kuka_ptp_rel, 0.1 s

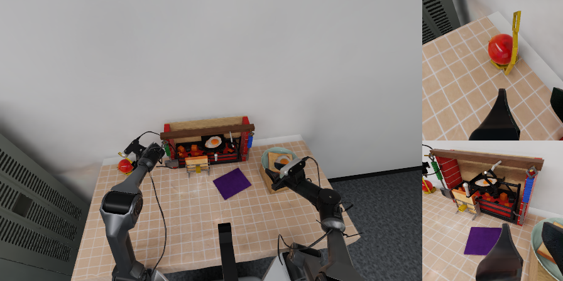R joints -25 54 -31 79 52 -95, 281 -244 265, 82 46 -33, 48 -87 -1, 42. L joints -13 113 -88 45 60 -93, 462 325 154, 39 54 -75, 84 -54 5, 54. Camera -121 14 939, 65 -4 -76, -10 -99 -3

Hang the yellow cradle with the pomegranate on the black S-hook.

R: GRIP(41.6)
L: PTP_REL {A1 0.69, A2 1.57, A3 -0.05, A4 1.09, A5 -1.28, A6 -0.60}
L: GRIP(55.6)
